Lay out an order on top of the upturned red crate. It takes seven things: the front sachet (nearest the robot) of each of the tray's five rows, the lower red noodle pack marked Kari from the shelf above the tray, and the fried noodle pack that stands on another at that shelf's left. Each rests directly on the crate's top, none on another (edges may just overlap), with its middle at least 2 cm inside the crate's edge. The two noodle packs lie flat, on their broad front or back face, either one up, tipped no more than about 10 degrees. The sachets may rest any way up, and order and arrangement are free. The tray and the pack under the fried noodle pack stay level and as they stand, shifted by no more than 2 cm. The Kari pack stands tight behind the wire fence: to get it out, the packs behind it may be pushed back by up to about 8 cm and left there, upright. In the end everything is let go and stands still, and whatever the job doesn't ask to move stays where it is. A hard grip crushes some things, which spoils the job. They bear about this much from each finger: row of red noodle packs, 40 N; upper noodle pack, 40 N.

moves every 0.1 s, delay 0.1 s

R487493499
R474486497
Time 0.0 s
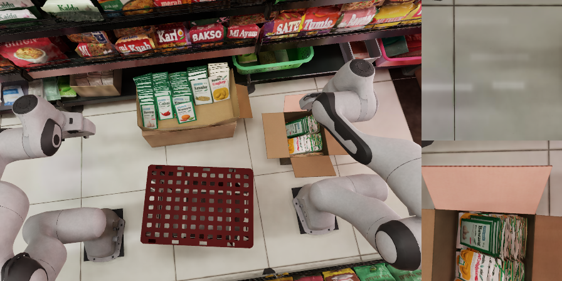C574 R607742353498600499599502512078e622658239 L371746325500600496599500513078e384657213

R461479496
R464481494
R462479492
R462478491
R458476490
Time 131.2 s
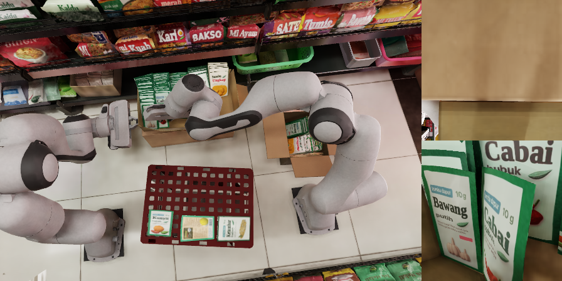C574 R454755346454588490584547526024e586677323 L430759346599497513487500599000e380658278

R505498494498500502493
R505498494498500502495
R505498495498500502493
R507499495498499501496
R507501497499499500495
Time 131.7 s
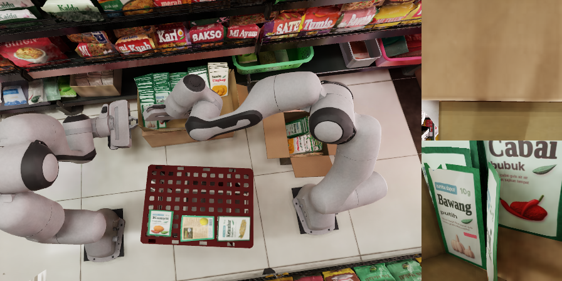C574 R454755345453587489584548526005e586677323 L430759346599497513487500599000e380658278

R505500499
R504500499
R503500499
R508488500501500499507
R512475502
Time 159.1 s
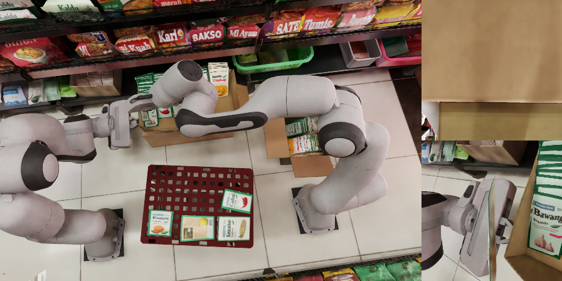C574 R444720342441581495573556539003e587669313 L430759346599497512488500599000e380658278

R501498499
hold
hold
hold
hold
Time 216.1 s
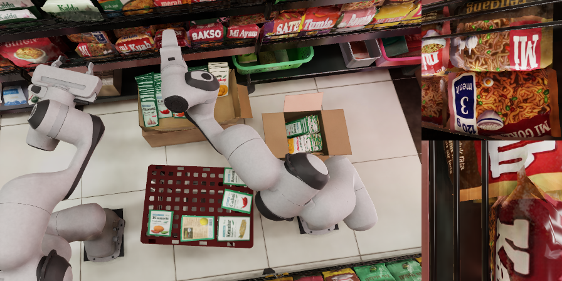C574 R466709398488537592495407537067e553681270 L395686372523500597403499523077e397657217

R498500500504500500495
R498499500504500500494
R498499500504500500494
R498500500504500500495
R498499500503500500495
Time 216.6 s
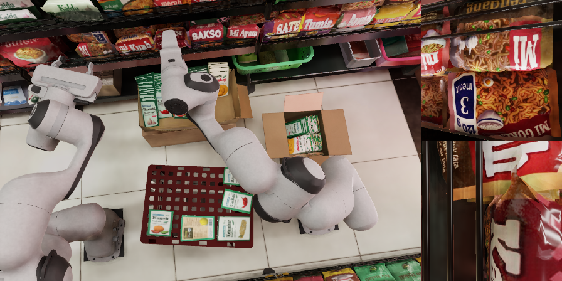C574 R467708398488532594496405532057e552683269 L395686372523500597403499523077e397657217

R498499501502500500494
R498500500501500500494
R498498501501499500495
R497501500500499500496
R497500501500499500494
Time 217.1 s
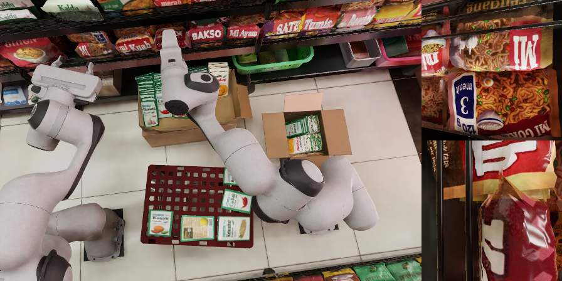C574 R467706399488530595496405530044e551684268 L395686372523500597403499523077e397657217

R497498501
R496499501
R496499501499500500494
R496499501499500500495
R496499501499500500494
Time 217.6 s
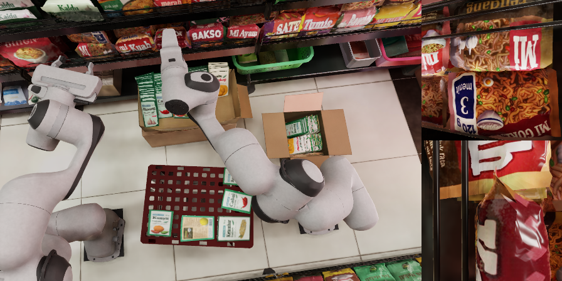C574 R467705399488530595496404529037e551684268 L395686372523500597403499523077e397657217

R496499501499500500494
R496499501499500500495
R496499501499500500495
R497499501499500500507
R497499501
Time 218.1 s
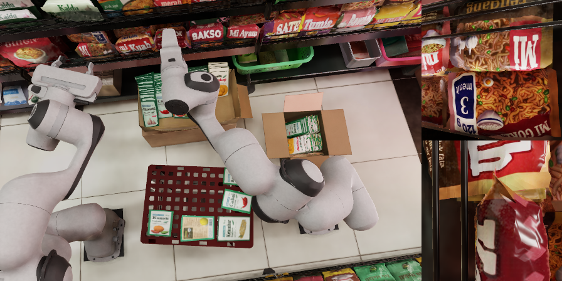C574 R467705399488530595496404529035e551684268 L395686372523500597403499523077e397657217

R498499502
R499499502
hold
hold
R502499500
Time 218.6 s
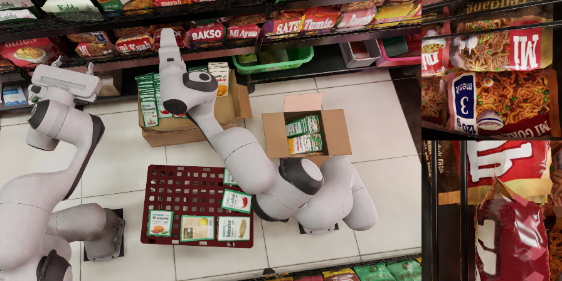C574 R465705399488530595496405530035e551685269 L395686372523500597403499523077e397657217

R502499500
R502499500
R502499500
R502499500
hold
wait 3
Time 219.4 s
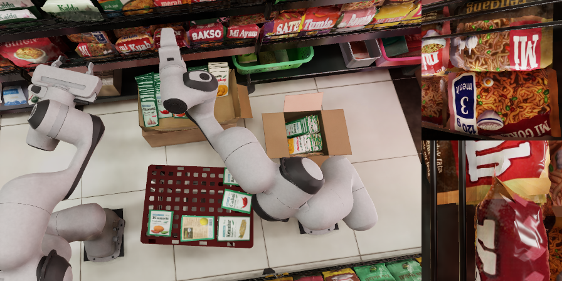C574 R466705399488530595496405530035e551684269 L395686372523500597403499523077e397657217

R502495496
R502490491
R503485482
R504480474
R506478463
R508477457
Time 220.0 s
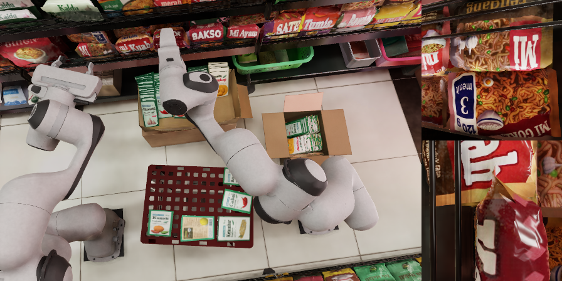C574 R466702396487531594496405531035e553682267 L395686372523500597403499523077e397657217

R509481451498500499500
R510485449496500499500
R511487449494500498500
R512490449494500499500
R513491450494500499500
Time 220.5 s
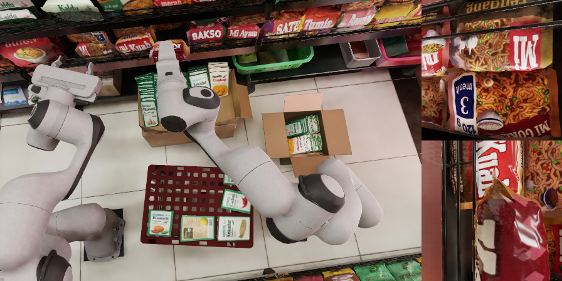C574 R467697378488535593495406535035e560676255 L395686372523500597403499523077e397657217

R514493450494500500500
R511493464496500500500
R511495464497501501500
R512495463
R513495458499502501500
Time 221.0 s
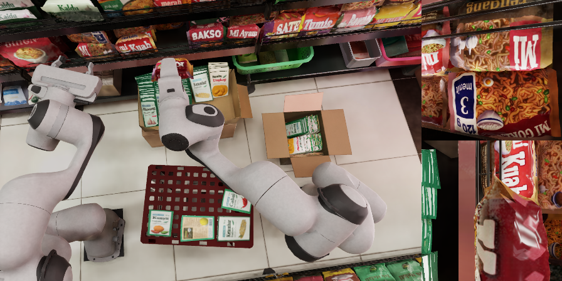C574 R470698362489543590493410542035e570671247 L395686372523500597403499523077e397657217

R510493466
R510494463500503503500
R510494462500503503500
R512494458500504504500
R510491467501503504500
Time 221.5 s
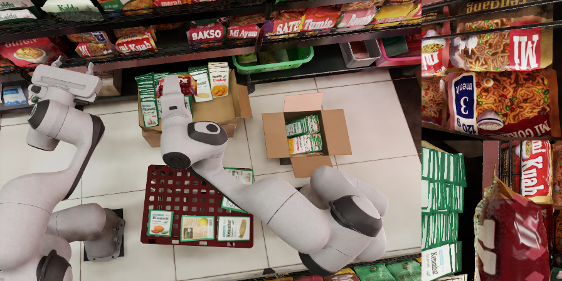C574 R473700350492547588492412546035e576669240 L395686372523500597403499523077e397657217

R510491465502504505500
R511490464502504506500
R512491458502505506500
R510489467503505506500
R510488465504505506500
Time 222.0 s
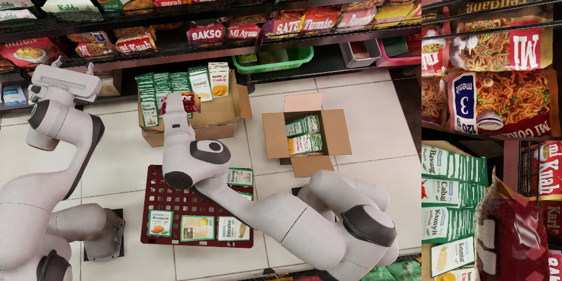C574 R476703336493551586491414551035e583669234 L395686372523500597403499523077e397657217

R511487464504505506500
R513487459504506506500
R511485467506505506500
R511485465506505506500
R512485463506506506500
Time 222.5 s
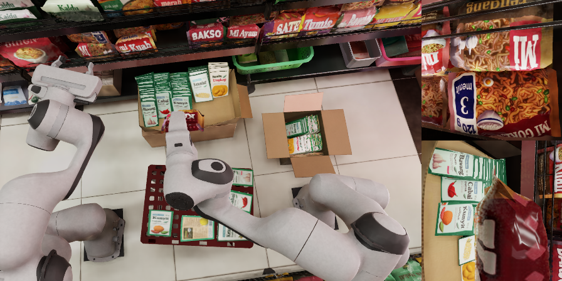C574 R479706320496555583491417555035e590668229 L395686372523500597403499523077e397657217

R514486459506507507500
R511484468506506507500
R511484466506505507500
R512484465506506507500
R513485459505506507500
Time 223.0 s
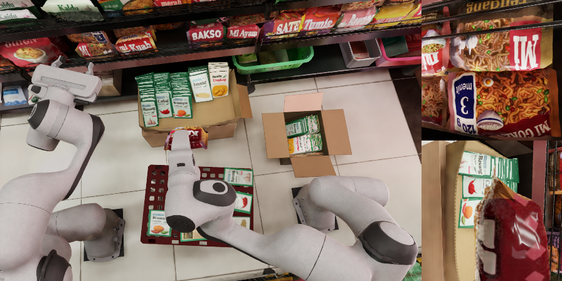C574 R482708306499557582491418557035e596670224 L395686372523500597403499523077e397657217

R511484469506506508500
R510483466506505508500
R511484465506506508500
R512485459505506508500
R509483468506505508500
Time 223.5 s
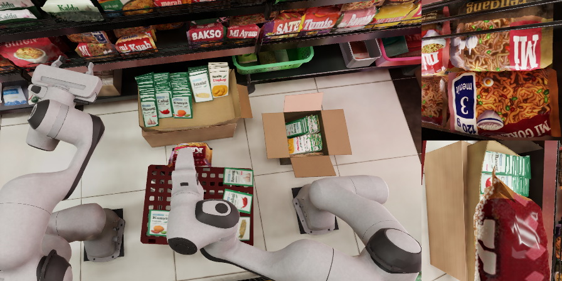C574 R485710293501559580492420559035e601671220 L395686372523500597403499523077e397657217

R508483465506505508500
R508485464506506508500
R509487460505506508500
R507496462505506508500
R505503468506505508500
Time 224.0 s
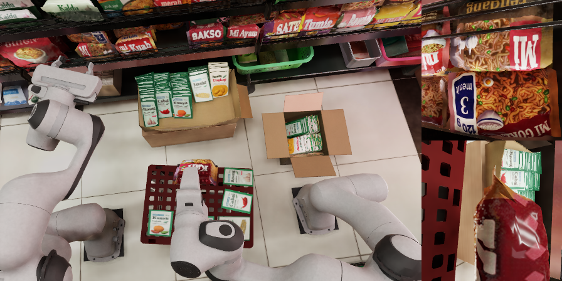C574 R489713279504561579493421561035e605673217 L395686372523500597403499523077e397657217

R503506476506505508500
R500500500500500500500
R500500500500500500500
R500495504
R499493503
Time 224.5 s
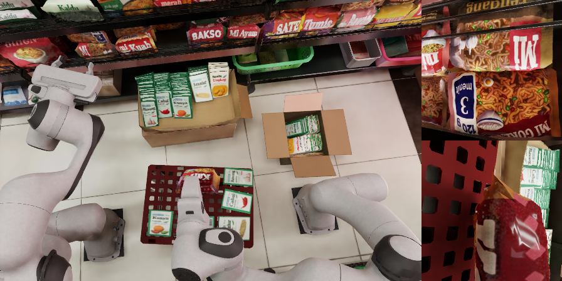C574 R491719275506564577488424564035e606673217 L395686372523500597403499523077e397657217

R497490503502501504500
R496488502502501504500
R496488502502501504500
R496488502502501504500
R497491501502501504500
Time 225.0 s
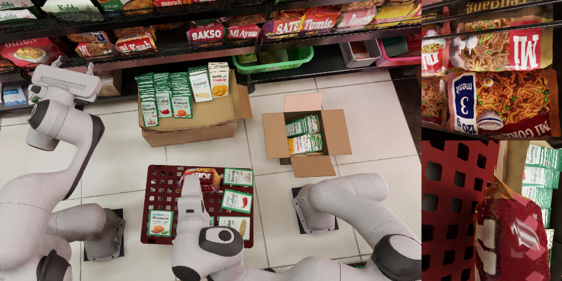C574 R491719275506564576488424564035e606673217 L395686372523500597403499523077e397657217

R498494500502501503500
R499498500
hold
hold
hold
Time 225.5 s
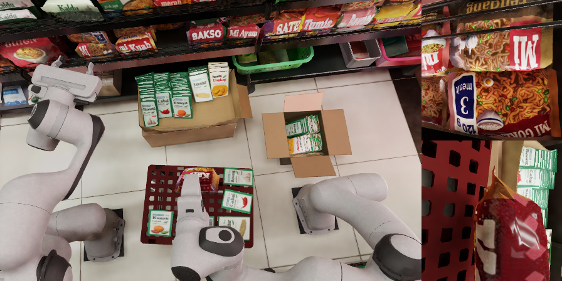C574 R490717275505564576491424564035e606673218 L395686372523500597403499523077e397657217

Re501492508
Re501483520
Re501474532
R501504498e500466545
R502505498495500498500e499461555
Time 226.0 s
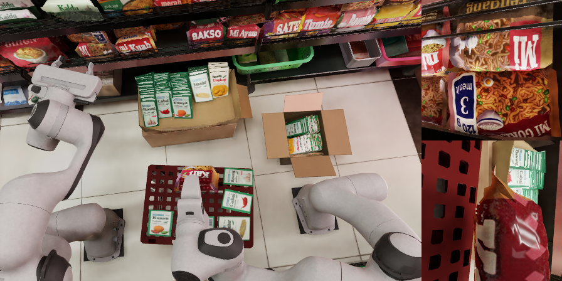C574 R490716276504559581492420559035e606671220 L395686372523500597403499523077e397657217

R502505499494500498500e497460560
R501504500494500499500e495464562
R499502500496500499500e493470559
hold
R498497499
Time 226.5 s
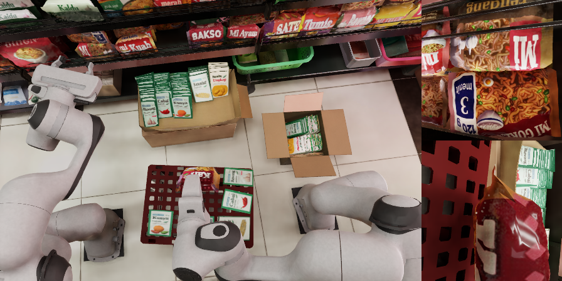C574 R491718276505563577490423564035e605659238 L395686372523500597403499523077e397657217

R499494499
R501493499505500501500
R502494499506500501500
R503496500505500501500
R503497502504501501500
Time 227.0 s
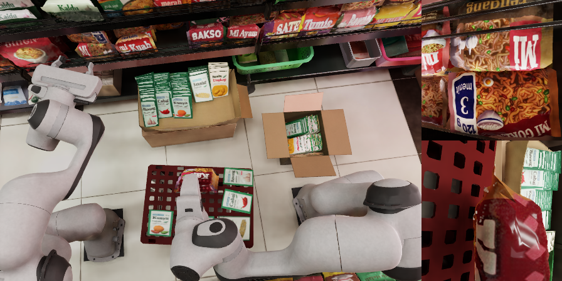C574 R490718275505565576490425565035e604657245 L395686372523500597403499523077e397657217

R502498503503501500500
R502500504
R501501504
R501502504
R500502504
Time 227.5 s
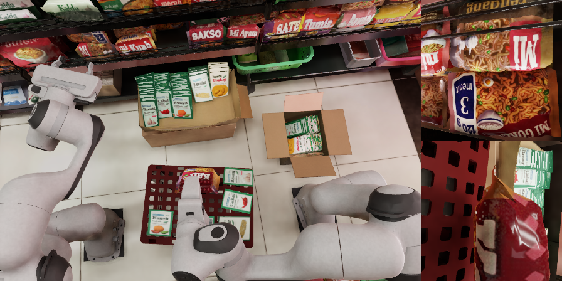C574 R491716274505562578491422562035e605658242 L395686372523500597403499523077e397657217

R499502503
R498502501
R498502499
R498502498
R498502497
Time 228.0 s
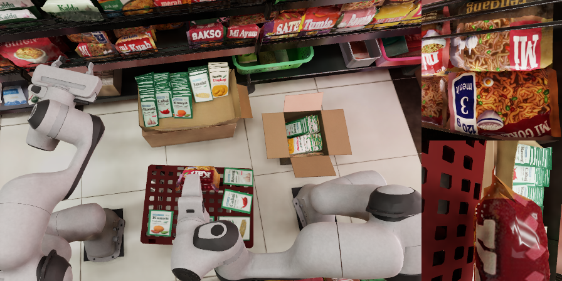C574 R491717276506562578492422562035e605658242 L395686372523500597403499523077e397657217

R498502497
R499502497
R499501498
hold
hold
hold
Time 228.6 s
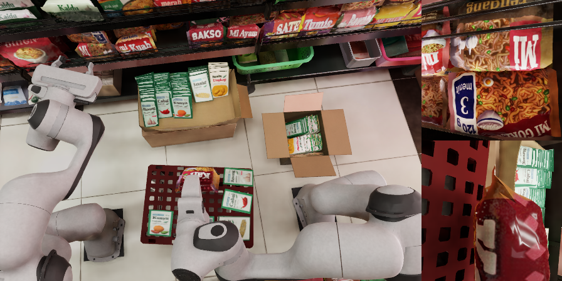C574 R491717275506563578491423563035e605658242 L395686372523500597403499523077e397657217

hold
R499504496502501503500
R499508492504502506500
R500508492504503506500
R501509492505504507500
R502508494506504508500
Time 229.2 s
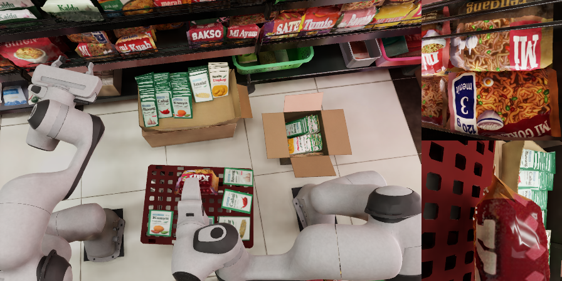C574 R490719273504563578492423563035e604658241 L395686372523500597403499523077e397657217

R501507495507505508500
R502506496507504507500
R502506497506504506500
R502507499505503505500
R502507500504503505500
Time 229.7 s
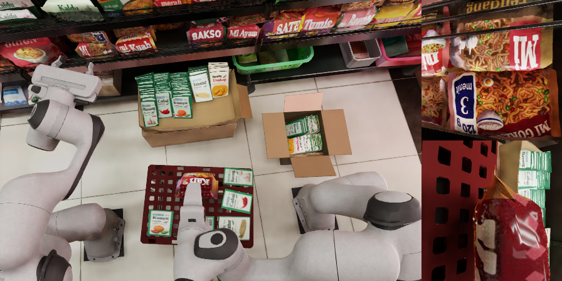C574 R490722271503560580497420560035e604659239 L395686372523500597403499523077e397657217

R501505501503503504500
R501503501503503504500
R501501501503503504500
R501500500503502504500
R501500500503502504500
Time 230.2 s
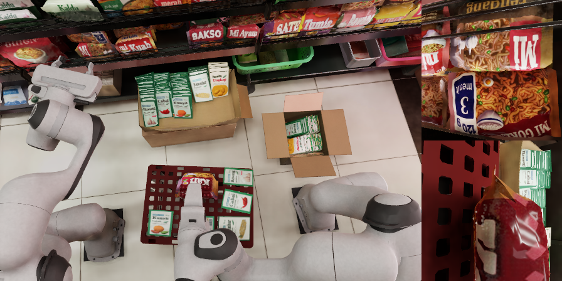C574 R490723271503560580498420560035e604660238 L395686372523500597403499523077e397657217

R502500500503502504500
R502500500503502503500
R502499500502501502500
hold
hold
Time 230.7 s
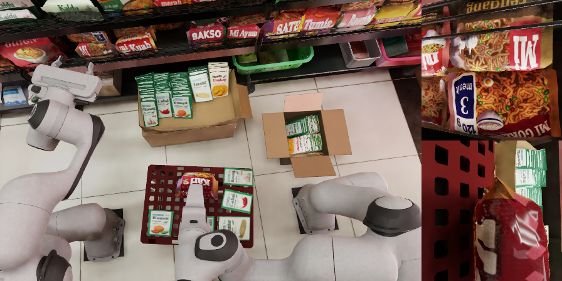C574 R490723271503558582502418558035e604660236 L395686372523500597403499523077e397657217

hold
hold
hold
hold
hold
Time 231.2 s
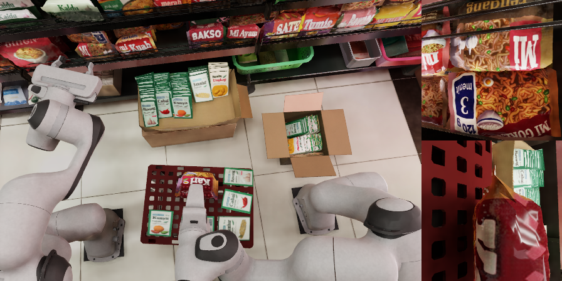C574 R490723271503557582502418557035e604661235 L395686372523500597403499523077e397657217

R501501498
R500501499
hold
hold
hold
R500501500499500499514 L495504513500498500500
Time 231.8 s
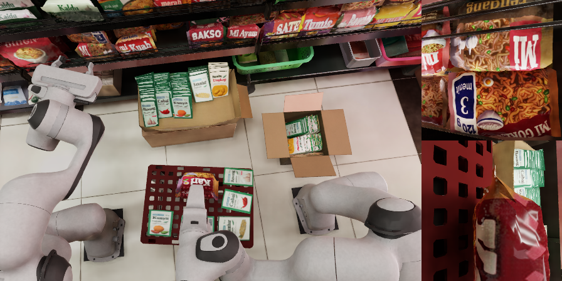C574 R490723271502557582502418557035e605661235 L395686372523500597403499523077e397657218

L489508527500497500500
R500501500499500499496 L487510534500496500500
R500501500499500499525 L485513547499497500500
R500501500499500499536 L486515555498497499500
R499501489500500499525 L490513554e492486560
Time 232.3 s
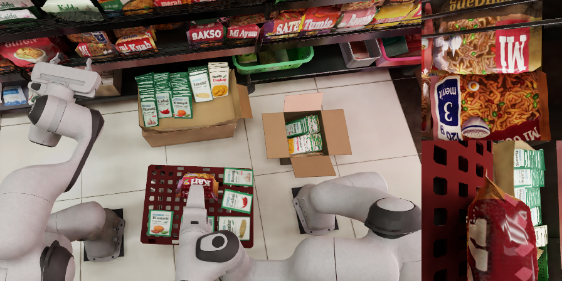C574 R490723271502557582502418557060e605661235 L392687377520499598402499519077e398656223

R499501478 L495511550e491489555
R499486476 L499507542
R499469478 L500504535
R499458484 L501503529
R510457496498500500500 L500503522
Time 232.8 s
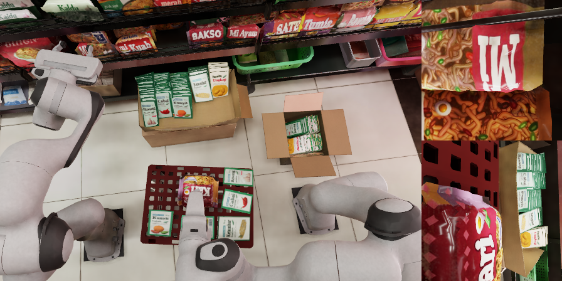C574 R490722266502558582501418558072e605661235 L391690389518500598402500518077e397653236

R521460506496499499500 L499504516
R530465513494498499500 L498504512
R536478519493497498500 L498503510e501500511
R540488522493496498500 L498503510e503500510
R543493524494495499500 L498503509
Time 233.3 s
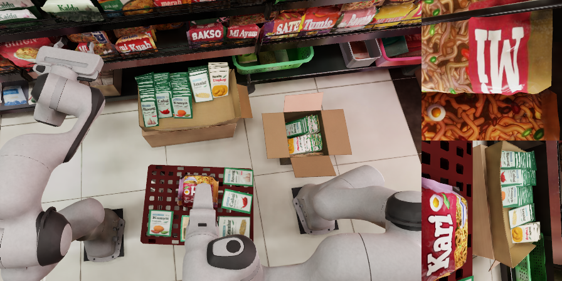C574 R497706269501563578501422563072e615658239 L391690392518500598402499518077e396652240

R534493518497496501500 L498502508
R537488518499496503500 L501502504
R540485519499495503500 L505501501500501498500
R546484522498494503500 L508501498500502499500
R539485518499495503500 L508500497
